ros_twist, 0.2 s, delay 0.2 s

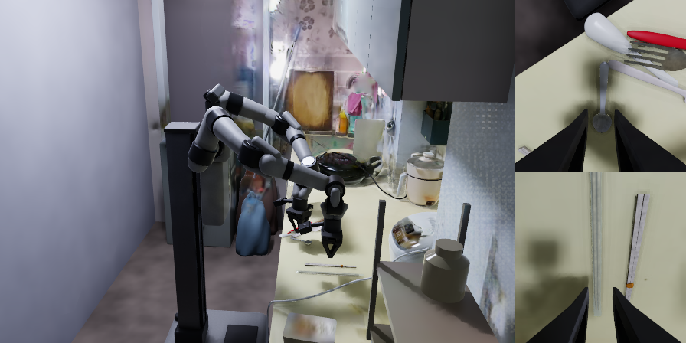R 487 -366 80, 0 0 -100, 1 100 0, 22. L 380 -146 54, -1 0 -100, 51 86 -1, 24. Base. Camera 372 -1774 882, -9 94 -34, 100 9 0

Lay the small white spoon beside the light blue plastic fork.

right_twist: {linear: {x: 0.000, y: 0.000, z: 0.000}, angular: {x: 0.00, y: 0.00, z: 0.00}}
right_gripper: {position: 0.023}
left_twist: {linear: {x: 0.006, y: -0.002, z: -0.018}, angular: {x: 0.00, y: 0.00, z: 0.00}}
left_gripper: {position: 0.024}
cmd_vel: {linear: {x: 0.000, y: 0.000}, angular: {z: 0.00}}
